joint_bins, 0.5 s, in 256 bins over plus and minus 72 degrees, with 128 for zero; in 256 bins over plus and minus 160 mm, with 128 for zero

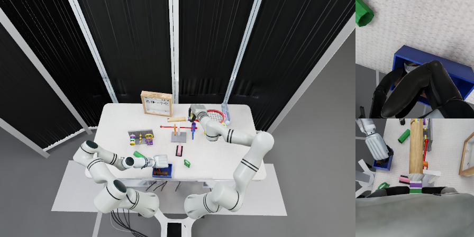R joints 74 -48 49 -109 51 54 -84, 467 -85 316, -10 58 -81, 99 13 -3, 19, tips -15 99 106, -32 118 133, -29 87 77, -41 86 60, -60 81 54. L joints -51 -76 -12 -114 33 21 105, 274 107 37, -16 24 -96, 20 -94 -27, 41, tips 18 91 116, 42 124 140, 36 84 80, 49 85 63, 64 81 53. Camera -173 -37 1255, 56 2 -83, 3 -100 -1

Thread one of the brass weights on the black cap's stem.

128 128 128 128 128 128 128 0 128 128 128 128 128 128 128 128 128 128 128 128 128 128 128 118 140 135 112 126 142 138 118 128 128 128 128 128 128 128 128 128 128 128 128 128 128 128
